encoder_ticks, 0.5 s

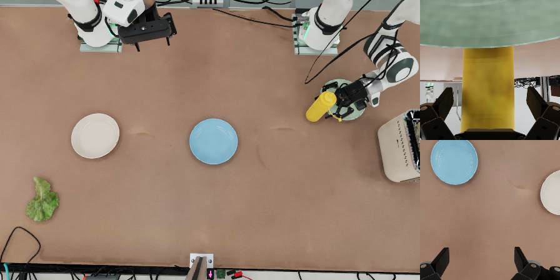R joints 21 -11 25 -114 4 104 30, 345 -152 396, 0 0 -100, 24 -97 0, 88. L joints 15 20 10 -151 -84 111 -11, 392 469 73, 33 -84 -42, 93 37 -1, 88. Camera 861 29 1058, -32 -1 -95, -2 100 0
2283,1920,2327,754,2097,3228,2384,88,2218,2276,2161,333,1092,3312,1928,88

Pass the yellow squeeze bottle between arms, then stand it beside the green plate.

2283,1920,2327,755,2097,3228,2384,88,2257,2242,2226,329,1197,3272,1909,88
